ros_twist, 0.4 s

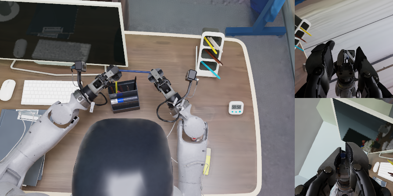R 504 -55 365, 75 60 29, 37 -2 -93, 6. L 508 81 364, 62 -74 26, -37 2 93, 31. Camera 52 -50 1263, 36 1 -93, 3 -100 0

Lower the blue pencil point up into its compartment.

right_twist: {linear: {x: 0.000, y: -0.001, z: 0.001}, angular: {x: 0.00, y: -0.01, z: 0.00}}
right_gripper: {position: 0.000}
left_twist: {linear: {x: -0.001, y: 0.001, z: -0.001}, angular: {x: 0.00, y: 0.00, z: 0.00}}
left_gripper: {position: 0.000}
